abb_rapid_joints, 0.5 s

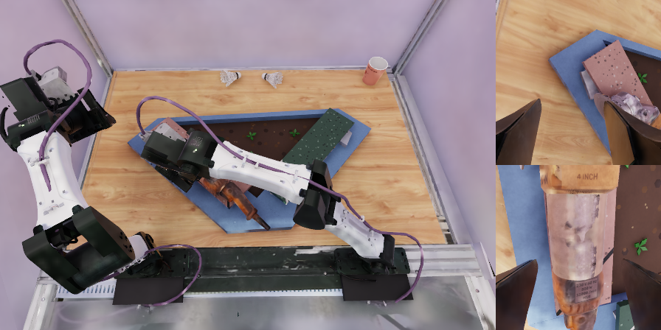R joints 71 140 144 -69 28 14, 237 172 147, 56 20 -81, 68 -66 31, 84. L joints 31 73 70 -40 24 0, 323 424 238, 77 0 -64, 24 -93 28, 62. Camera -122 44 838, 46 -1 -89, -2 -100 0
T_ROB_R: MoveAbsJ [71.2,140.1,143.7,-69.2,27.8,13.9], vmax, fine, tool0;
T_ROB_R: g_MoveTo 83.7;
T_ROB_L: MoveAbsJ [31.1,73.5,69.8,-40.3,24.2,-0.2], vmax, fine, tool0;
T_ROB_L: g_MoveTo 62.2;

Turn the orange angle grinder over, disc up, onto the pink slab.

T_ROB_R: MoveAbsJ [71.1,140.0,142.8,-69.4,27.4,14.0], vmax, fine, tool0;
T_ROB_R: g_MoveTo 84.8;
T_ROB_L: g_MoveTo 61.7;
